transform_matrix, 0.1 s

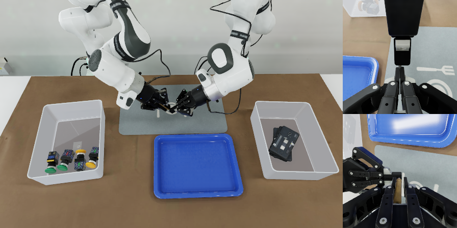R 491 -24 140, -5 63 -77, 5 -77 -64, 17. L 493 4 119, 6 -79 -62, -100 -8 0, 3. Camera 1037 -33 853, -58 3 -81, 3 100 2
right matrix: 0.997 0.053 -0.053 0.491 0.074 -0.769 0.635 -0.024 -0.007 -0.637 -0.771 0.140; gripper: 0.017
left matrix: 0.046 -0.997 0.060 0.493 -0.615 -0.075 -0.785 0.004 0.787 -0.001 -0.617 0.119; gripper: 0.003

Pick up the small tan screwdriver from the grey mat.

right matrix: 0.997 0.053 -0.053 0.493 0.075 -0.769 0.634 -0.021 -0.007 -0.637 -0.771 0.137; gripper: 0.000
left matrix: 0.045 -0.997 0.060 0.492 -0.613 -0.075 -0.787 0.003 0.789 -0.001 -0.614 0.120; gripper: 0.000
